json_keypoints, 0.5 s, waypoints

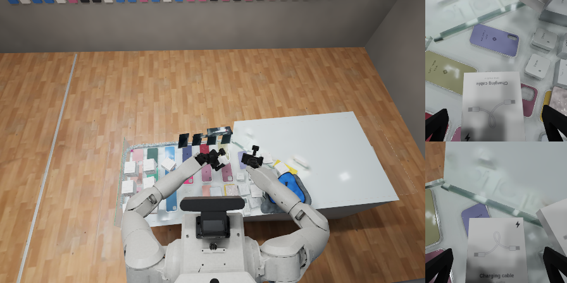R 621 -291 50, 65 -19 -73, -29 -96 0, 89. L 606 -74 48, 28 -61 -74, -91 -41 0, 89. Camera 8 3 1411, 48 -2 -88, -3 -100 0
{"right": {"points": [543.0, -267.9, 138.1, 636.8, -239.0, 50.2, 605.4, -343.1, 49.7]}, "left": {"points": [572.8, -0.4, 137.1, 556.1, -96.3, 48.2, 655.6, -51.7, 48.2]}}

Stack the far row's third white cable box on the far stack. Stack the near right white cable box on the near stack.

{"right": {"points": [553.3, -271.1, 109.0, 646.1, -240.0, 20.5, 615.2, -345.6, 19.4]}, "left": {"points": [582.0, -9.4, 109.7, 564.4, -106.0, 21.5, 665.1, -61.7, 21.5]}}
